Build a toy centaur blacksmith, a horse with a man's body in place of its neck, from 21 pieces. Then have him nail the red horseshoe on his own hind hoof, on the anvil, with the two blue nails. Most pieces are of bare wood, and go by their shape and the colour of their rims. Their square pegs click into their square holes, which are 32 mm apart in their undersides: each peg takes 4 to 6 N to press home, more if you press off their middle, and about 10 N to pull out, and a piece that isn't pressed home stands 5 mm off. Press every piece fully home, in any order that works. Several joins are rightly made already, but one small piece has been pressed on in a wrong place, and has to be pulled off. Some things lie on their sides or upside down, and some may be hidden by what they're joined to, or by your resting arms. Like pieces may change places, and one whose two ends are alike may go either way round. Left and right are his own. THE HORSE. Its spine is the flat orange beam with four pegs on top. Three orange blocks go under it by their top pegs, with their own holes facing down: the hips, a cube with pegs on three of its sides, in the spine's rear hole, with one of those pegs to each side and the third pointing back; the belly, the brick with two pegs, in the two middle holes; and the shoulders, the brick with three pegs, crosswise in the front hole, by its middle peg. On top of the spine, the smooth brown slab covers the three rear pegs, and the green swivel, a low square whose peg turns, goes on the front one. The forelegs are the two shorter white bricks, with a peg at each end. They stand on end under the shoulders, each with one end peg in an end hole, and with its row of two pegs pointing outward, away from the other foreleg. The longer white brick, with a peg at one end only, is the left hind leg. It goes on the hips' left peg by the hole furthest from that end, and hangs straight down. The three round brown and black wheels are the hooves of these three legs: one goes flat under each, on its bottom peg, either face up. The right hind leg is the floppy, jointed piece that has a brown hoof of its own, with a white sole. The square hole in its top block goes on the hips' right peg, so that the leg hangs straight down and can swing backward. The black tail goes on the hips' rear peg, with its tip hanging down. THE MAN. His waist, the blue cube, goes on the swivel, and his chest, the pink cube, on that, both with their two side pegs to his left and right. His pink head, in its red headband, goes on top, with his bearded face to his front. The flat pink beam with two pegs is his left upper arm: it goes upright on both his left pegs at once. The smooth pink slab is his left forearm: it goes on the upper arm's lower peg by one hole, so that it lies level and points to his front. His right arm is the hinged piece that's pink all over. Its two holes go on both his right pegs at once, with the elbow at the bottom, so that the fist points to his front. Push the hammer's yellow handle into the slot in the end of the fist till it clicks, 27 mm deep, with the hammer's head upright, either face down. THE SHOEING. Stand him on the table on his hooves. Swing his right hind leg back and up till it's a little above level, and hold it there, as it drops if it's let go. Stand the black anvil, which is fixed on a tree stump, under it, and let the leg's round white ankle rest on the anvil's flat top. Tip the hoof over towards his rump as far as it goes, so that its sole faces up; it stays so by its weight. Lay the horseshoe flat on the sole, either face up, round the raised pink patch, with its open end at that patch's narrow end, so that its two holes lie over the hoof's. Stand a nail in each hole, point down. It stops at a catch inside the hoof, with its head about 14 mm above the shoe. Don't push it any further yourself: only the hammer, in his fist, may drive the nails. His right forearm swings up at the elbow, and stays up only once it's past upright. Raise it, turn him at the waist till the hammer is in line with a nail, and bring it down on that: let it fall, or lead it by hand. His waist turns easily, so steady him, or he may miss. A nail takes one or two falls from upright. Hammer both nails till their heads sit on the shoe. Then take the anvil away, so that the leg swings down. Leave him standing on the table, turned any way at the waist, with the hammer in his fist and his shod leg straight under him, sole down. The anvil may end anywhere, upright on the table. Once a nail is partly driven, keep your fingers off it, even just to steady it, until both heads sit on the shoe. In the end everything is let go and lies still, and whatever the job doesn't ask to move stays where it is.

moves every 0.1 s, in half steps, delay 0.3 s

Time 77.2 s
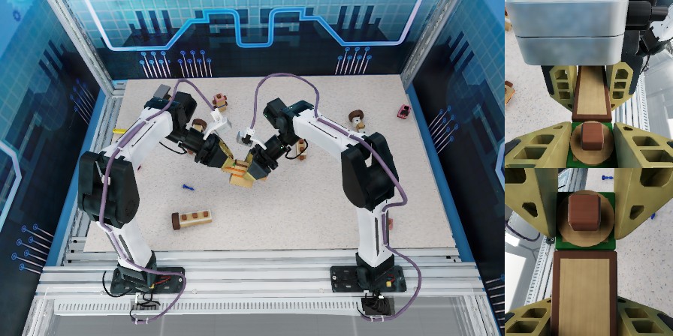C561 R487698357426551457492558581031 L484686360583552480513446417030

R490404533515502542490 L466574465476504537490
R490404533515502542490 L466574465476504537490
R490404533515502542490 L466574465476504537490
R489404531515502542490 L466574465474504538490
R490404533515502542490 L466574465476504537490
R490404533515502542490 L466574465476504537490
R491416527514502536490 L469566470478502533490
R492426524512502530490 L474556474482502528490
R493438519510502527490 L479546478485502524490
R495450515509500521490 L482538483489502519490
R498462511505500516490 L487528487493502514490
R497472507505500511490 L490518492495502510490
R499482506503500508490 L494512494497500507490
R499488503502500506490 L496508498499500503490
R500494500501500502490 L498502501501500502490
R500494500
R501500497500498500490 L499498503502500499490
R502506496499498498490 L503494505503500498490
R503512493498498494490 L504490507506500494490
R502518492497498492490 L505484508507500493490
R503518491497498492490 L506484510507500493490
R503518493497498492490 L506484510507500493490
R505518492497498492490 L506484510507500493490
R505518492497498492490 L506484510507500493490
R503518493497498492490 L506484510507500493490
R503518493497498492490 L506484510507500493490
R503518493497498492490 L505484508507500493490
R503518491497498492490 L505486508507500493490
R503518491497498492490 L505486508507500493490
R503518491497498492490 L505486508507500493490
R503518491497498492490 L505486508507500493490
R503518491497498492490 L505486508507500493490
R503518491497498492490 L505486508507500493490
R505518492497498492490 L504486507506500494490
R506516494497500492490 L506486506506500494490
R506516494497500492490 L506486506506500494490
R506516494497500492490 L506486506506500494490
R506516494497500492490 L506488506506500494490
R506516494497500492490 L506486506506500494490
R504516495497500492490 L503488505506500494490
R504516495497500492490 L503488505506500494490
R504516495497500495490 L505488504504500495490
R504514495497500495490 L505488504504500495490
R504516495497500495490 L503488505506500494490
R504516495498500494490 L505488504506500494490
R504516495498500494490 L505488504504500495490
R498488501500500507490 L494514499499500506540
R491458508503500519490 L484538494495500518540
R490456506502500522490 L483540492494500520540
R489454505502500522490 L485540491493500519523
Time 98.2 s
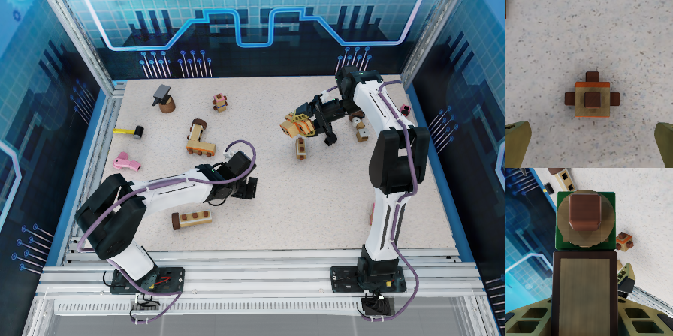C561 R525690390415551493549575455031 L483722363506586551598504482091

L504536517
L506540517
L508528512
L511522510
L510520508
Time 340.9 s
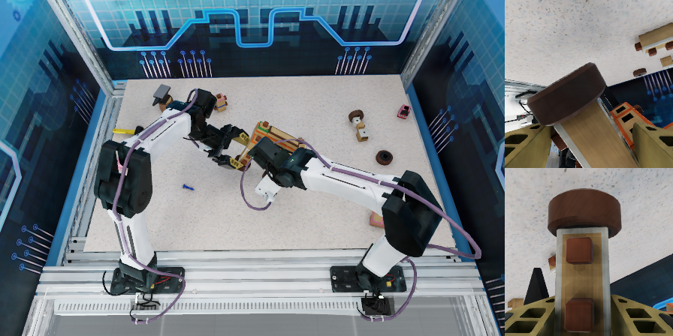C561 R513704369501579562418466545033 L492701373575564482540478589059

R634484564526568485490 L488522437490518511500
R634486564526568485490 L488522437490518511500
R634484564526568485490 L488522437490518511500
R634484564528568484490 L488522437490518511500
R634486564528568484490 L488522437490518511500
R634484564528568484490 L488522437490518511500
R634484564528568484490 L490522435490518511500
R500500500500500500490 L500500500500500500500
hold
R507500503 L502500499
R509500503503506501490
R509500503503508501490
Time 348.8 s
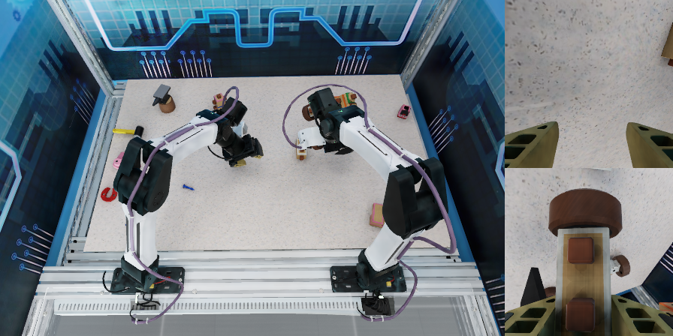C561 R555701393525584548487454588032 L497719381542590507590457509050

R471486521503544541490 L537476543565534513500
R471486521503544541490 L536474541565532513500
R469486522503544541490 L535472539565532513500
R471486521503544541490 L538464540565530513500
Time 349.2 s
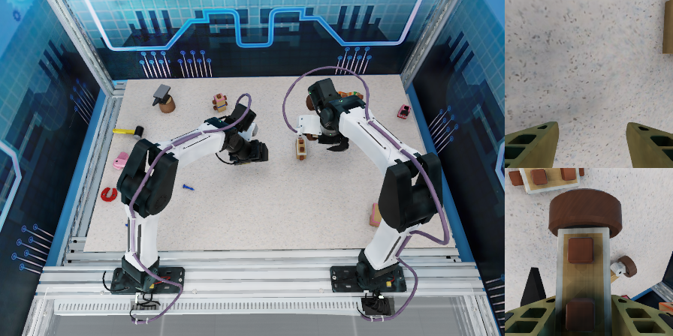C561 R553698396519587545513452587032 L501722383538590519592464485050

R470484524503544541490 L540454541568530513500
R470484524503544541490 L543450541568530513500
R470484524503542541490 L541446538568528513500
R470484524503542541490 L541442538568526513500
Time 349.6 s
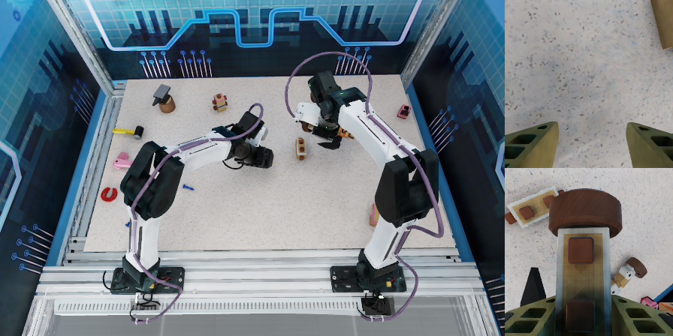C561 R550696399512589544539455580032 L505724384535588531590477464050

R468484525503542541490 L540438533568526513500
R467482526503542541490 L540432533570524512500
R468482528503542541490 L541426531570522512500
R468480528504542543490 L540418529570522512500
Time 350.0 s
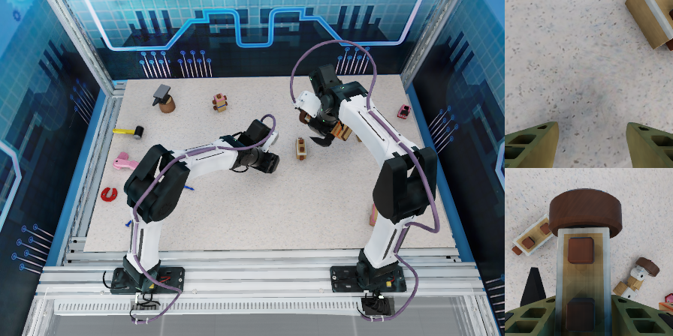C561 R548694401506589544562462569032 L509725384533584544585495447050

R468480528504542543490 L542410528571520511500
R469480529504542543490 L539406525572518513500
R464478533506542543490 L539402520572516513500
R463476535506542543490 L537396517572514513500
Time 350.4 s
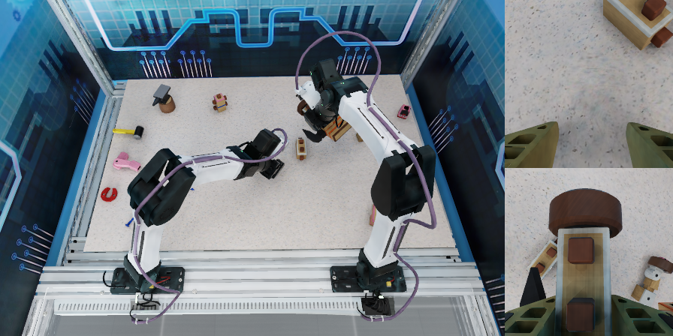C561 R546692403500589545580473554032 L513725384531576556575516436050

R440474524508534542490 L532392513571512511500
R413470516510524541490 L530390509570510510500
R420472513510514534490 L523396514559504503500
R430474514510506527490 L523392509559502503500
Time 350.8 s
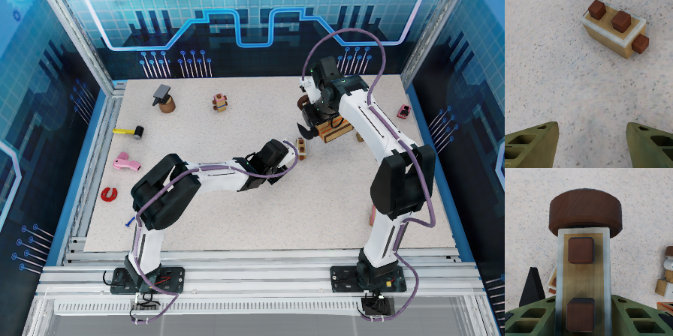C561 R544691404495589545593487535032 L517723383531566569563540434050

R453476516510502520490 L521390503561502506500
R470478519510502512490 L518388491564502511500
R473478517509498511490 L517384482567500512500
R473480517511498510490 L510380479567496512500
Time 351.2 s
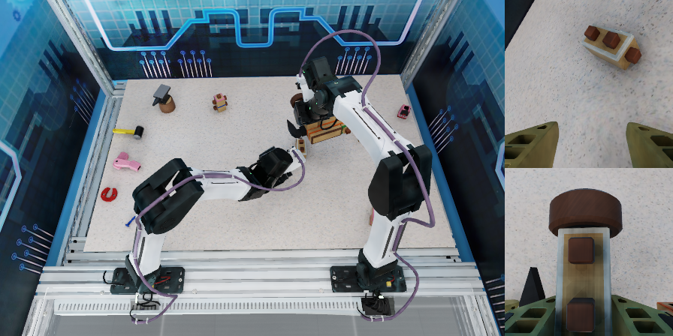C561 R537690404489588547596498526032 L520719382530554578553559439050

R473480517511496510490 L505376475567494512500
R447478503511490510490 L498378475560490509500
R422478486509484511490 L492382477555488505500
R398480470509478511490 L488386477552486503500
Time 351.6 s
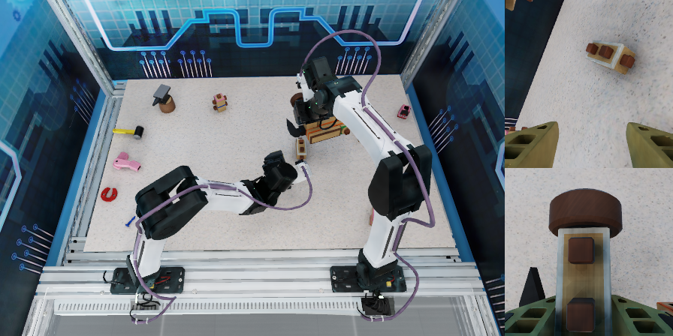C561 R537690404489588547597499525032 L522715376529540587538578451050

R414480477509482511490 L486398485540486496500
R419478474509482511490 L484402479538484497500
R422472471509482511490 L479402471538482497500
R411470465509478511490 L475404461540482500500
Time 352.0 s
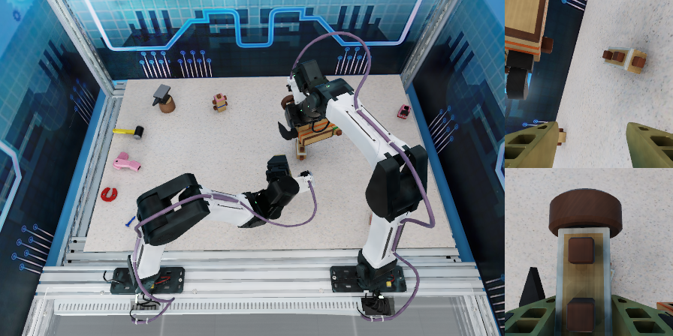C561 R528690401485588546595499531032 L522709372526526593527591467050

R422468471511482510490 L479412471533484496500
R423468469509480511490 L472412468530482495500
R422468467509480511490 L465412463531478497500
R412466459509478511490 L459416450532476501500
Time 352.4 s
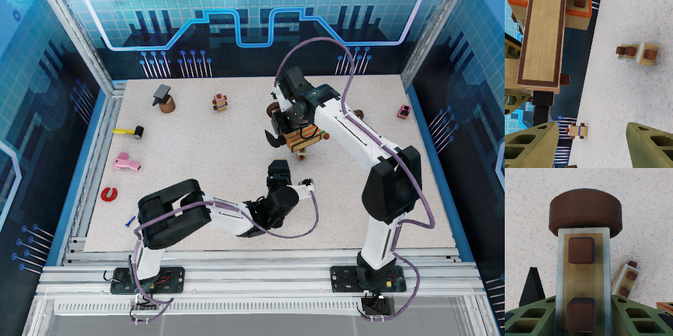C561 R518691396481588544592500540032 L521705367523516596518596480050

R425466468509482511490 L465422461526480495500
R422466467509482511490 L456426461523476495500
R427466471509482511490 L450430463519474497500
R422466471510482512490 L450434459518474498500
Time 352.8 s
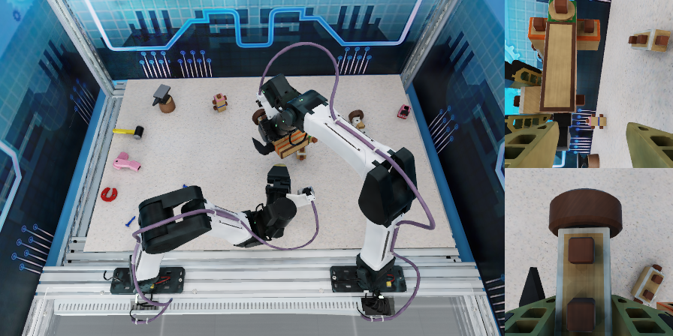C561 R508691390477588542587500549032 L518702362518507598509599491050

R423466473510482512490 L454438461517478496500
R439466487509488513490 L459442474512480490500
R446466494509490513490 L466448496510484486500
R448464497509492513490 L476450511508488483500
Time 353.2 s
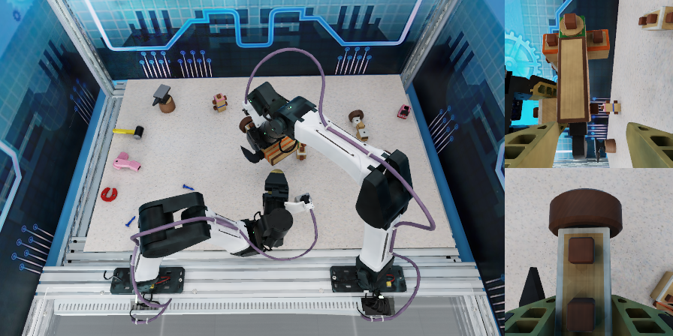C561 R500691383473588540583500556032 L514699356511501599501600499050

R445466495508490512490 L480454517507490481500
R444470493508490512490 L481456519505490482500
R446476494506490510490 L485458521505492482500
R454486494504492507490 L490458518505494482500
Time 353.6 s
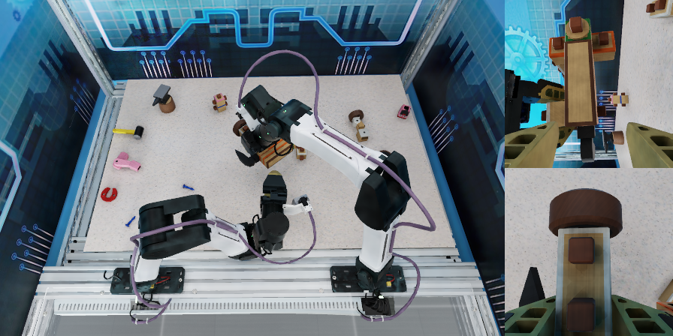C561 R496690381471587540581500559032 L512697355508499600498600502050

R452486495504492507490 L495458518505496482500
R454486494503492508490 L497458518505498482500
R460486497503492508490 L501458513505498482500
R466488498503494508490 L503458508507498481500
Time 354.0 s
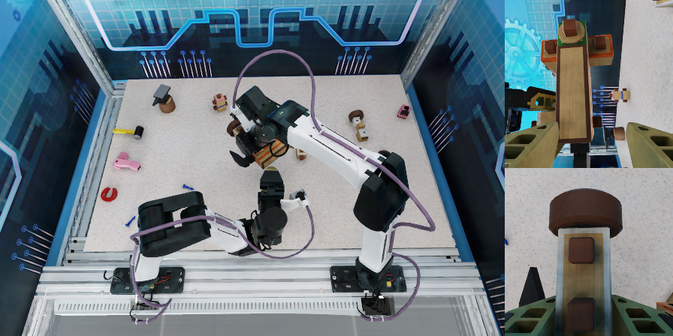C561 R492688380469586540579500561032 L509697359504498600497600502050

R468488502503496508490 L505458504507498481500
R468488502503496508490 L505458504507498481500
R469488501503496508490 L505458504507498481500
R469488501503496508490 L505458504506498480500
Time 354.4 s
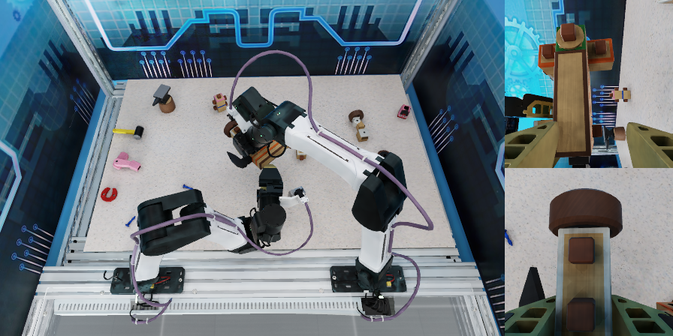C561 R491688379468586540578500562032 L509697360504499600497600502050

R468488502503494508490 L504458502506498480500
R469488501503494508490 L504458502506498480500
R468488502503494508490 L504460502506498480500
R468488502503496508490 L504460502506498480500
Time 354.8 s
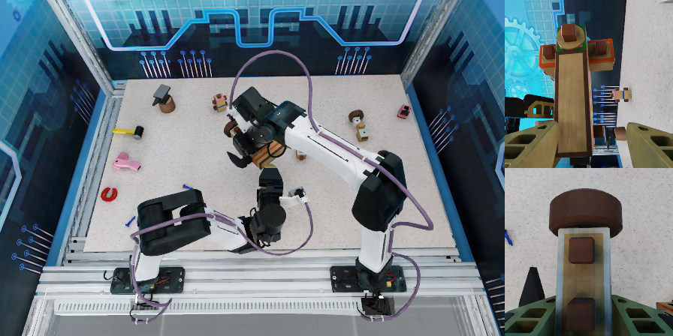C561 R491688379468586540578500562032 L509697360504498600497600502050

R468488502503494508490 L504460502506498480500
R468488502503494508490 L504458502506498480500
R469488501503496508490 L504460502506498480500
R468488502503494508490 L504462502505498482500
R469488501503494508490 L501464502505498482500
R468488502503494508490 L501466502505498482500
R468488502503496508490 L501466502505498482500
R469488501503494508490 L501466502505498485500
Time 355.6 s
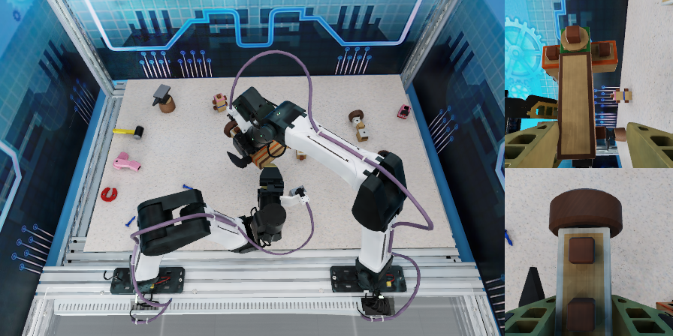C561 R491688379468586540578500562032 L509696360504498600498600502050

R468488502503494508490 L501468502505498485500
R468488502503494508490 L501468502505498485500
R469488501503496508490 L501468502505498485500
R469488501503494508490 L501468502505498485500
R468488502503494508490 L501468502505498485500
R469488501503496508490 L501470502503498486500
R469488501503496508490 L498476501503498491500
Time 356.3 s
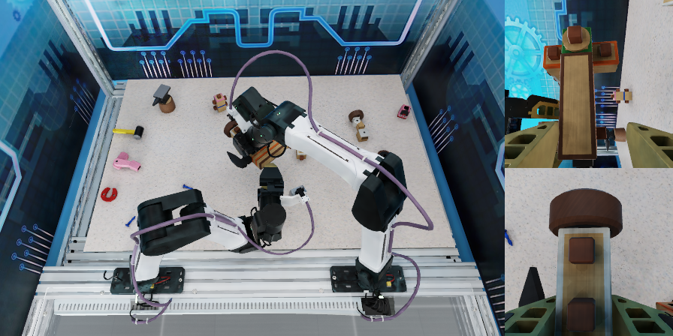C561 R491688379468586540578500562032 L509696360504498600499600502050

R468488502503494508490 L496482500503498493500
R469488501503494508490 L496488500
R468488502503494508490 L494490499
R468488502503494508490 L496492500
